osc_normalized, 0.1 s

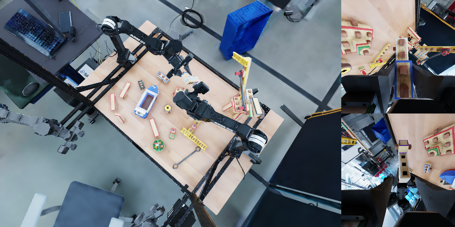R 73 -41 247, 68 52 -52, -71 29 -64, 49. L 139 27 197, 1 -89 -45, 67 -32 67, 31. Camera -271 -193 1109, 18 16 -97, 65 -76 0

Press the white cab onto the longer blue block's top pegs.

[0.005, 0.002, -0.005, 0.000, 0.000, 0.000, -0.24, -0.026, 0.061, -0.026, 0.060, -0.190, -0.103, 1.00]
